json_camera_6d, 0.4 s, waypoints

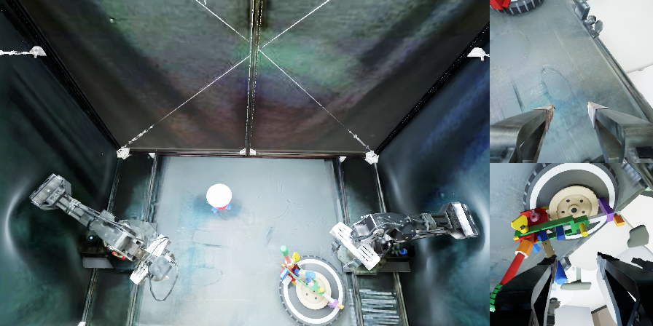R 305 313 932, -17 67 73, 63 64 -44, 42. L -245 351 943, 47 62 62, -51 77 -38, 37. Camera 1238, 2 -44 -90
{"right": {"position": [0.305, 0.313, 0.932], "rotation": [0.762, -0.381, 0.523, 0.626, 0.641, -0.445], "gripper": 0.042}, "left": {"position": [-0.245, 0.351, 0.943], "rotation": [0.720, 0.133, -0.681, -0.506, 0.772, -0.385], "gripper": 0.037}}

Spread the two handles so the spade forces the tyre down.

{"right": {"position": [0.305, 0.313, 0.932], "rotation": [0.762, -0.381, 0.523, 0.626, 0.640, -0.446], "gripper": 0.042}, "left": {"position": [-0.242, 0.357, 0.951], "rotation": [0.733, 0.153, -0.663, -0.511, 0.767, -0.388], "gripper": 0.038}}
